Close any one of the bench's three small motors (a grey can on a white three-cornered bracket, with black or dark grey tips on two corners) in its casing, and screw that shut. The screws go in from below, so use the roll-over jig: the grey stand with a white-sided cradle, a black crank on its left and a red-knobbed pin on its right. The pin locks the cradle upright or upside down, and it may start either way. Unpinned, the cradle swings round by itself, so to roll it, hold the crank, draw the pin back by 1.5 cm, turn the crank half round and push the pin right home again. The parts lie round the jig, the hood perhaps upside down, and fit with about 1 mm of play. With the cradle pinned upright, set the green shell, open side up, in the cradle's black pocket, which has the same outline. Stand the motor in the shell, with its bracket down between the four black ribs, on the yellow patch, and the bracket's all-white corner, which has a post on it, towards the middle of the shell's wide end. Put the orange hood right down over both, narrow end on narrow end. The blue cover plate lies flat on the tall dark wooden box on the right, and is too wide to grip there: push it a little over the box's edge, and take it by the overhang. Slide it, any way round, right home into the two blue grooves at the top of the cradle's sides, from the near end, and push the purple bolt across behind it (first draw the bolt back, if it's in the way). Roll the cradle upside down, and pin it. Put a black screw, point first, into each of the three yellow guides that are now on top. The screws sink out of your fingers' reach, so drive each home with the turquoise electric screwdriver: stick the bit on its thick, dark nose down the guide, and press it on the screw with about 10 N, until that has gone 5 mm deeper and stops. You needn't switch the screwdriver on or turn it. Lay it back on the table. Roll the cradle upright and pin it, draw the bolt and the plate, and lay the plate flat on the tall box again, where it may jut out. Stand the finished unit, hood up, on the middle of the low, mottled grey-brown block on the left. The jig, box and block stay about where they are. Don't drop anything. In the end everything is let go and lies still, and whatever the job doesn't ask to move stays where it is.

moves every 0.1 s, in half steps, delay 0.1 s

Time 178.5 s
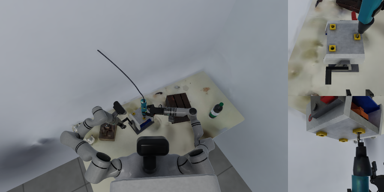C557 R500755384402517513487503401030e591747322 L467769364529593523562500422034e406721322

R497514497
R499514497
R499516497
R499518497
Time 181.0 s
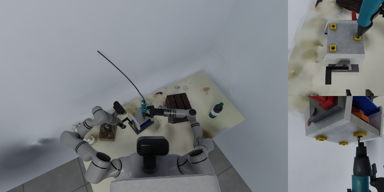C557 R500757384402515513487504401030e590748322 L467769364529593523562500422034e406721322

R501516498
R501518498
R501520498
R501520498
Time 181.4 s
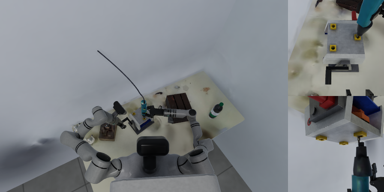C557 R500757384402513513487504401030e589748321 L467769364529593523562500422034e406721322

R500500500500500500490
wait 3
R500498500
R500496500
R499494497
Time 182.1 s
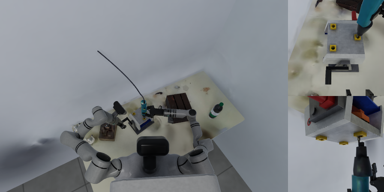C557 R500757384402514513487503401030e589748321 L467769364529593523562500422034e406721322

R499492496
R499492496
hold
hold
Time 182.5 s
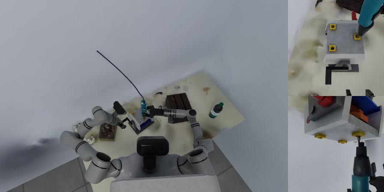C557 R500756384402514513487504401030e590748321 L467769364529593523562500422034e406721322

hold
R500500500
R500502500
R500504500
R498506499
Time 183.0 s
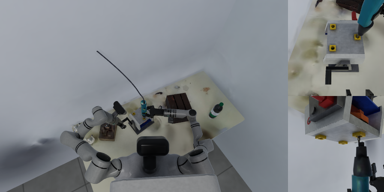C557 R500757384402514513487504401030e589748321 L467769364529593523562500422034e406721322

R497506497
R497508497
R499510497
R499514497
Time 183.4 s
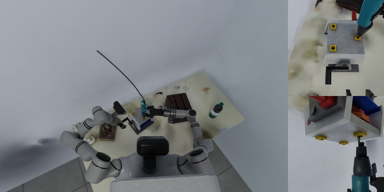C557 R500757384402513513487504401030e589748321 L467769364529593523562500422034e406721322

R499516497
R499518497
R500500500500500500490
hold
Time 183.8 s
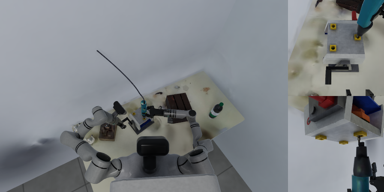C557 R500757384402512513487504401030e589748321 L467769364529593523562500422034e406721322

hold
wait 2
R500480500
R500458500
R504446501499504502490
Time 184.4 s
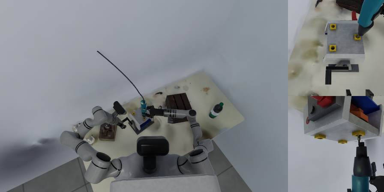C557 R500753384402513513487503401030e590748320 L467769364529593523562500422034e406721322

R510448501495508502490
R525472501485516501490
R535492502477524500490
R540502501475528499490
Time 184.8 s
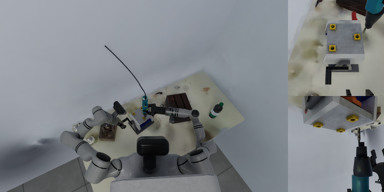C557 R505747383404515524474489404030e595748314 L467769364529593523562500422034e406721322

R538500501477528500490
R538500501474526501490
R538502501474526501490
R540502500475528499490
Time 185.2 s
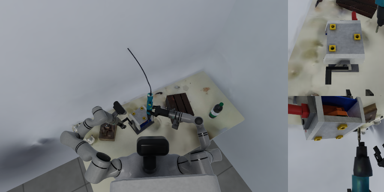C557 R511747383409520537459472413030e600749306 L467769364529593523562500422034e406721322

R540504500475528499490
R542506500477526500490e515498463
R544508501477526500490e514496467
R547510500475528499490
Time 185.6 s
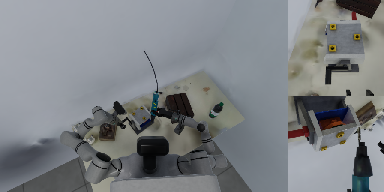C557 R521749383419530550442453433030e605748297 L467769364529593523562500422034e406721322

R549512498475526498490
R553516500477526498490
R553522500475526499490
R556526499475526499490
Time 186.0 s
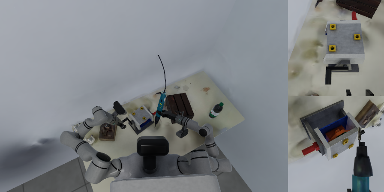C557 R531754382429541558431442456030e609745292 L467769364529593523562500422034e406721322

R556524499475526498490
R556526497475526498490
R556526499477526498490
R558528499475526499490
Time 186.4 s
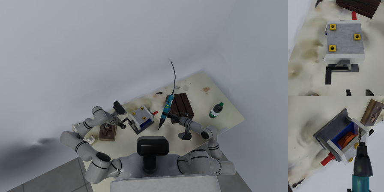C557 R541759381439551561426436480030e611743290 L467769364529593523562500422034e406721322

R556528499475526499490
R556528499475526498490
R554528498475526498490
R556528499475524498490
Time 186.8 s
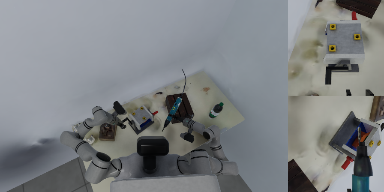C557 R553766380451564560425435508030e614740291 L467769364529593523562500422034e406721322

R556530499475524498490
R555534500475526499490
R555534500475526499490
R557534501475526499490
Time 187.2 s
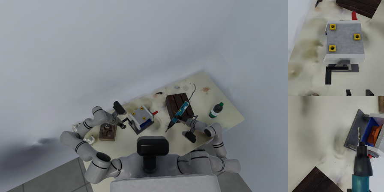C557 R565774378463576553430440538030e616737294 L467769364529593523562500422034e406721322

R557534501475526499490
R555536500475526498490
R552538497473524497490
R547538498473524499490
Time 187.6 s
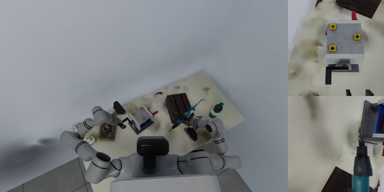C557 R575782377471585544438448560030e617735298 L467769364529593523562500422034e406721322

R547538500475526499490
R545538499475526499490
R545540499473526499490
R542540500473526499490
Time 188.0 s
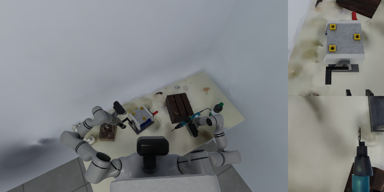C557 R584790376478593530452462580030e617733305 L467769364529593523562500422034e406721322

R540540500473526499490
R539540499473524499490
R539540499473524499490
R536540500475526499490
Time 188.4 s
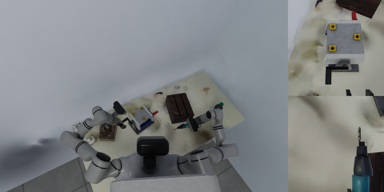C557 R592799375482597515469480593030e615731313 L467769364529593523562500422034e406721322

R535542498472526501490
R529544497477522500490
R522540499484516498490
R515534501487512500490
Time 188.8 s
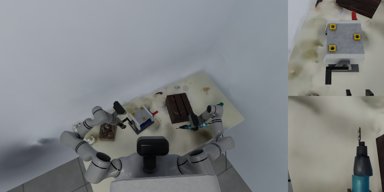C557 R598809375483599500486497599030e611730322 L467769364529593523562500422034e406721322

R511524500491508501490
R504520501
R502520501
R502518501
